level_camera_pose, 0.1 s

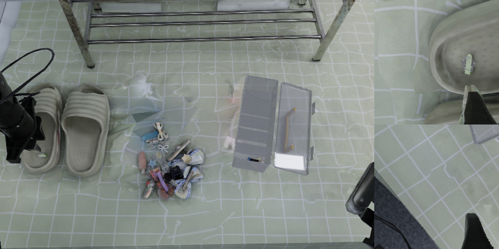R 319 600 146, -13 91 39, 56 -26 79, 30. L -339 685 298, 0 100 -1, 2 1 100, 25. Camera 761, 0 89 45, 100 0 0
R580650287487591539556474579030 L415671325500600499502501600025

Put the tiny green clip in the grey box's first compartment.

R580650287488591539556474579030 L415673324501600497502503600024
